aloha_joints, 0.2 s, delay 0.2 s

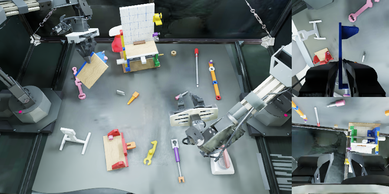R joints 34 18 20 -56 96 -49, -11 -125 168, 92 11 -37, -15 99 -8, 25. L joints 46 -3 19 -23 95 -117, 121 227 197, -52 -5 -85, 83 -27 -49, 6. Camera -428 0 810, 54 2 -84, 2 -100 -1
[0.811, -0.054, 0.338, -0.407, 1.650, -2.050, 0.09, 0.586, 0.311, 0.348, -0.986, 1.682, -0.852, 0.42]

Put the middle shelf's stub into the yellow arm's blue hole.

[0.537, 0.033, 0.169, -0.245, 1.740, -1.823, 0.00, 0.624, 0.416, 0.473, -1.238, 1.702, -1.125, 0.42]
